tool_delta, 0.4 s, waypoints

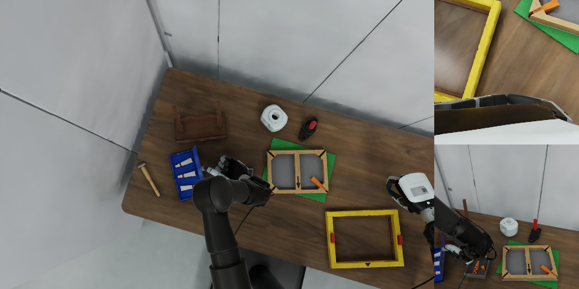R 585 1107 10, -32 94 -11, -32 0 95, 0, tips -51 144 165, -48 161 162, -38 120 98, -57 127 97, -78 130 93. L -40 1126 89, -99 -10 11, -9 99 9, 17, tips 60 134 170, 56 171 163, 42 123 105, 60 125 99, 80 126 100. Camera 1218, 0 99 15, 100 0 0

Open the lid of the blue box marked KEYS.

R500500500500500500500t500499500i500500500 L502501494499501499508t500499500i500501500m500500500
